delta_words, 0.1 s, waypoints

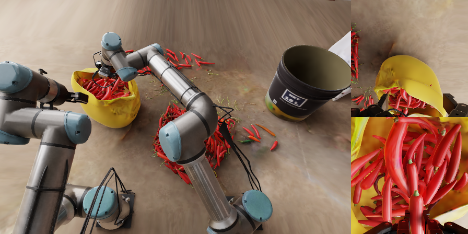R -340 766 788, -33 90 30, -91 -38 16, 21. L -374 609 484, 0 88 48, -100 0 1, 87. Camera 1031, 2 83 56, 100 -3 0

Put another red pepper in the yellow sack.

R left 1 down 2 tipaway 0 close 1 L down 1 near 1 open 1
